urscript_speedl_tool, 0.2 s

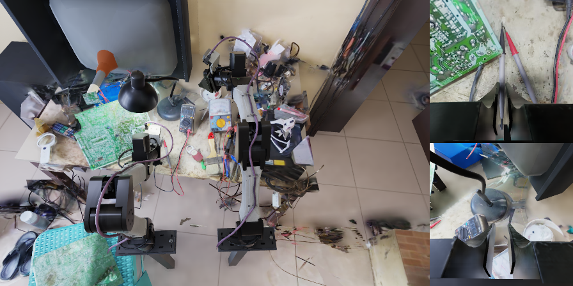R -38 732 754, -84 30 45, 46 -5 89, 18. L -226 915 517, 8 64 76, 99 0 -10, 8. Camera 948, 2 85 53, 100 -2 0

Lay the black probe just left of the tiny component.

speedl(in_tool([0.000, 0.000, 0.000, 0.00, 0.00, 0.00]), a=5) # right
rq_move(202) # right
speedl(in_tool([-0.003, 0.001, 0.001, 0.00, -0.03, 0.00]), a=5) # left
rq_move(255) # left
